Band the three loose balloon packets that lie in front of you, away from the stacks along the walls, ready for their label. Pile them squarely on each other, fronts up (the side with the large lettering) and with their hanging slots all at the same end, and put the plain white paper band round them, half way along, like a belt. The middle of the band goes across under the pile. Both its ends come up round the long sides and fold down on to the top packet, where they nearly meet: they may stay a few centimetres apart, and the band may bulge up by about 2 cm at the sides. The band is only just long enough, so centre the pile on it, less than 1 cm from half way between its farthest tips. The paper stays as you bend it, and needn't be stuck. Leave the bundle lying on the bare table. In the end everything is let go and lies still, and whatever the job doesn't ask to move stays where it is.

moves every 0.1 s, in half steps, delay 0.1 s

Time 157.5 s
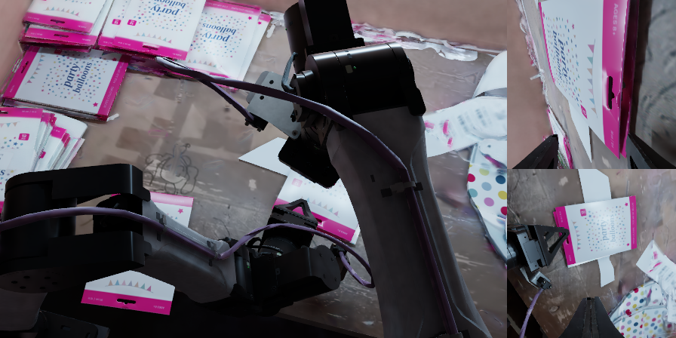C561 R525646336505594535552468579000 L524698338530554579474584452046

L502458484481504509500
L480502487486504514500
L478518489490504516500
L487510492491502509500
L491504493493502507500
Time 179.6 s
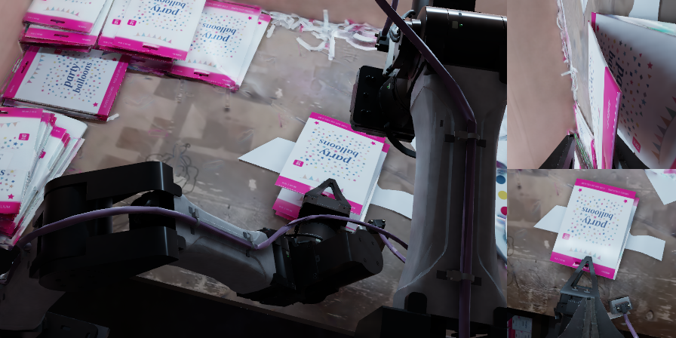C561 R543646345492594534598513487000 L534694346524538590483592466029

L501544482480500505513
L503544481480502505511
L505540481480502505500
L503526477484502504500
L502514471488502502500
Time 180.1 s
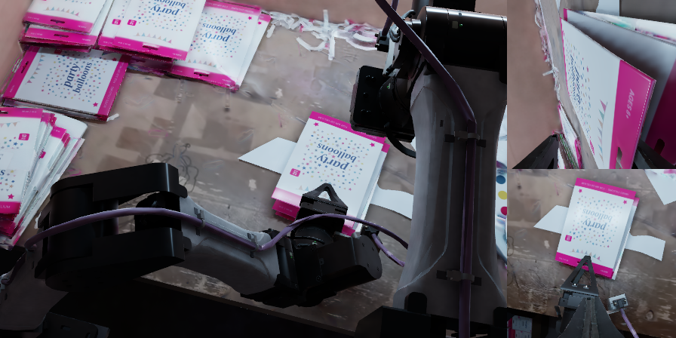C561 R543646345492594534598513487000 L532700344522546586480588457046

L499506464492502501500
L496502456
L492494459490500501500
L489486463486498502500
L493452477477498505500
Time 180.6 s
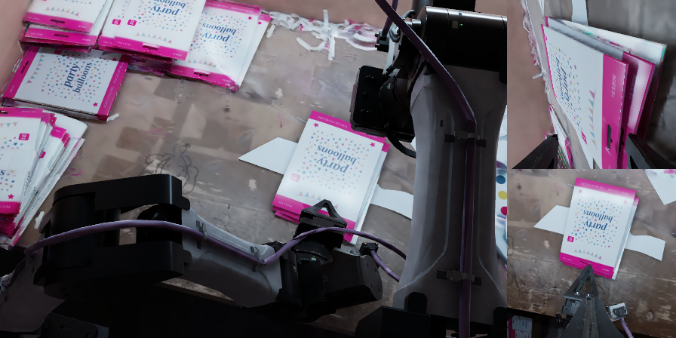C561 R543646345492594534598513487000 L531703337522551584478586454046

L506414483468498504500
L514414488474498500500
L505440489482498499500
L485484494489498506500
L479506497491500511500
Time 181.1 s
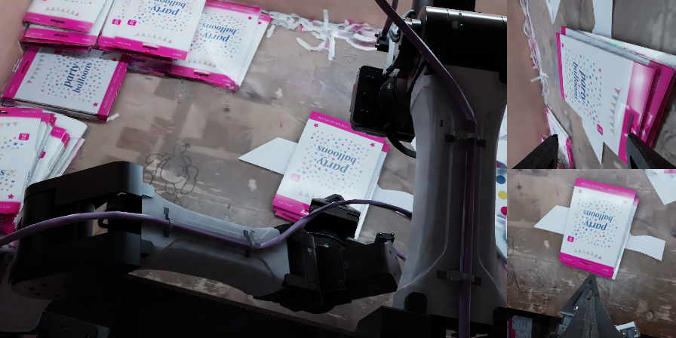C561 R543646345492594534598513487000 L534692335522559577478580444046

L488502498493500507500
L492498499494500503500
L496494499
L500490500
L502488500
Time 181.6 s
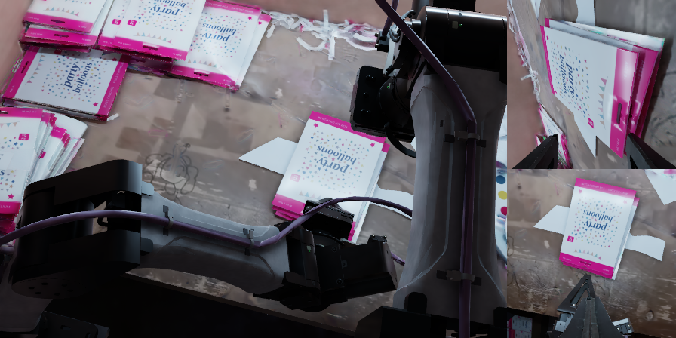C561 R543646345492594534598513487000 L531694334519563575475577442046

L504486499
L504488501
L504492501
L504496501
L504498499
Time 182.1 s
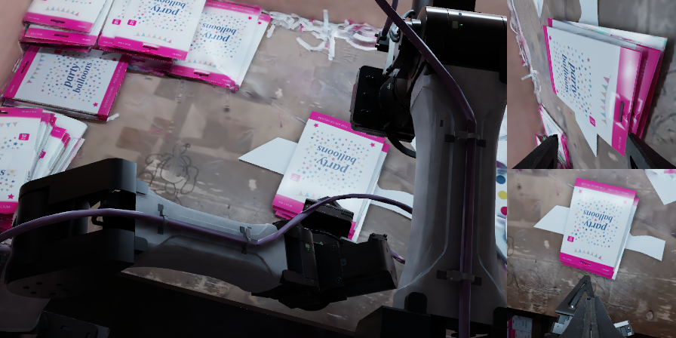C561 R543646345492594534598513487000 L532693334520563575476578442046

hold
L504498501
L502498502
hold
R492518515498486498514 L499500508498492486495
R484538529497474496509 L496502517492484473495
R478554542499462494514 L491504523488478461491
R472558548501456494506 L485508524486476458494
R467552553505450495513 L487512520485476454491
R466550557507448495509 L492514517485478452494
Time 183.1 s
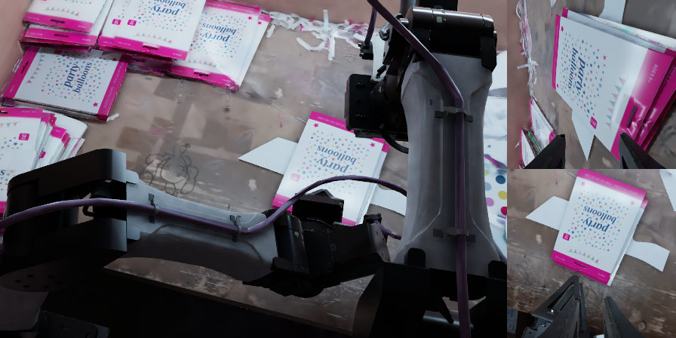C561 R542657351490596528599510504020 L530692339523562575499577436033

R463552556508448497514 L496514513485478450491
R459554554506446497509 L498514512487476449494
R459554552506446499513 L499514508487476449491
R457554551506446499509 L501514506487476449494
R457554551508446499514 L499514504487476449491
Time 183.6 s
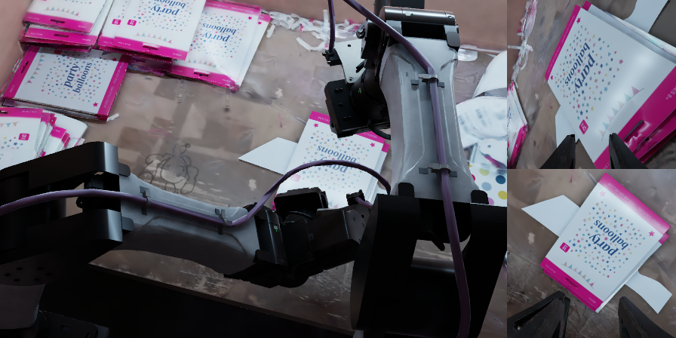C561 R537670360485596523594507532040 L529695342529560574530568433020

R456554549508446499510 L498512502489474447494
R456554549508446499514 L500512502489474447492
R456554549508448501509 L500512502489474447495
R456550549508448501513 L500512502489472447495
R457546551510448501509 L496516503489472449500
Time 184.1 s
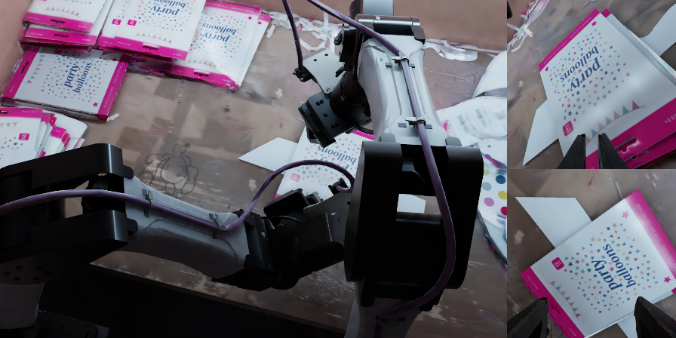C561 R532684366482597516581505559061 L529696342535556575559549436006

R456544549512448500509 L496520501491472451495
R457546542510448501500 L494524499491470453500
R464528531508460503500 L494524499496478468500
R466524529508462503500 L494530497496478472500
R467520527508466503500 L489534493497480478500
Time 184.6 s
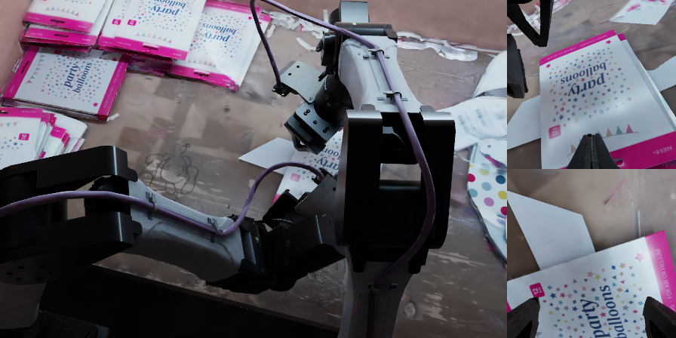C561 R528695372481597513564503577070 L531695343539549578579525444000

R465524527506466503500 L489538491495480478500
R468518519505474505500 L486536490498486488500
R470514516505476505500 L487536492499486490500
R472508514505478505500 L487536492499488492500
R472510514503480506500 L487538492499488494500
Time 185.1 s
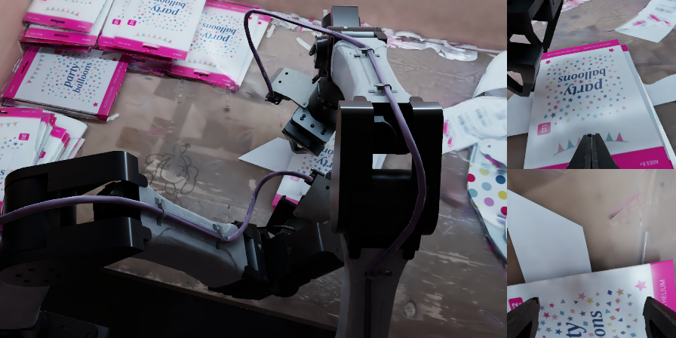C561 R526700375480597512552500585070 L532695342539546580586511451000

R471512512503482506500 L487536492499490496500
R471510512503482506500 L487534492499490496500
R471508510503482506500 L487532494501490496500
R469510512501482506500 L489532493501490496500
R471506510501486506500 L489532493502492500500
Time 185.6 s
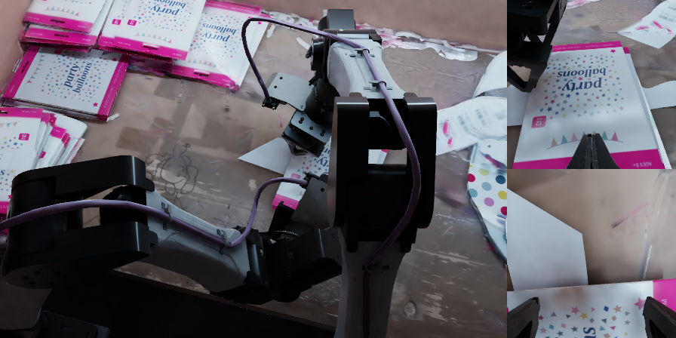C561 R525704376480597511545499589070 L532696342539545581589504455000

R473500508501490506500 L487530494503494504500
R476496503501492506500 L487528496503496506500
R476494503501494506500 L489528495503498508500
R478494503501494506500 L489528495503498508500
R478494503501494506500 L489526495503498508500
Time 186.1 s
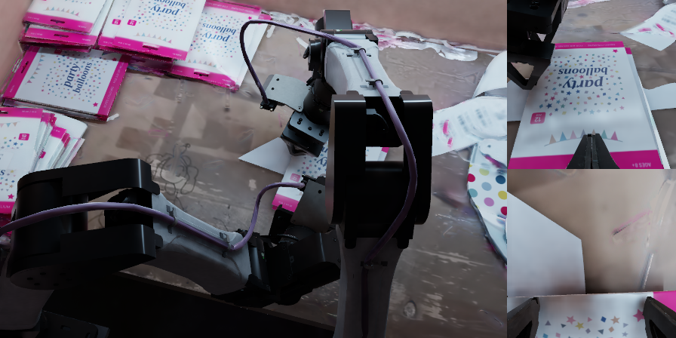C561 R524704376479597511542499591070 L532698341537544582590503457000

R480494503501496506500 L492516497
R486496500 L492508499
R494500497 L494504501
L496504501
hold
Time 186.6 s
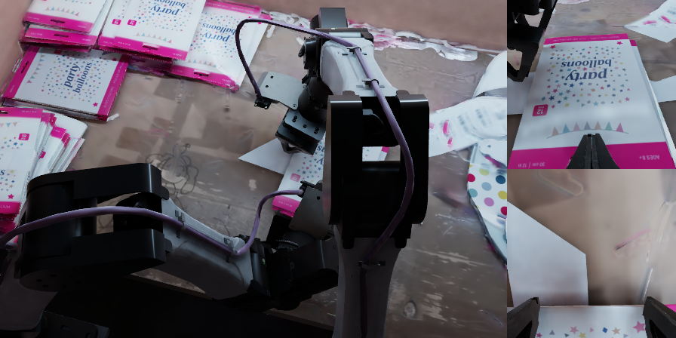C561 R522703377477597511541499591070 L531700341536544582591505458000

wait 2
R503510495
R507520491
R511522480
R516524471
R520512471
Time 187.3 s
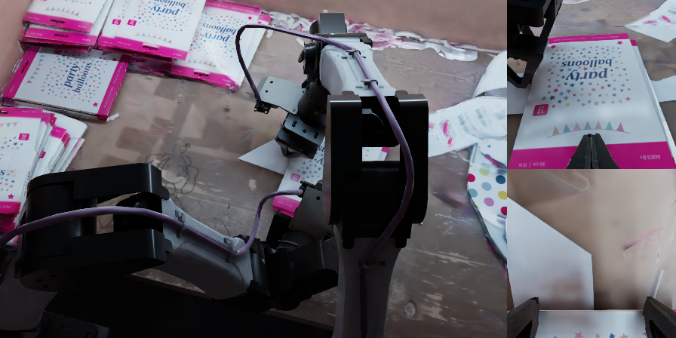C561 R522707374476597508540502592070 L531700341536544582591505458000

R519496477
R521482489508502499500
R523478489508502499500
R523478489506502499500
R524478485
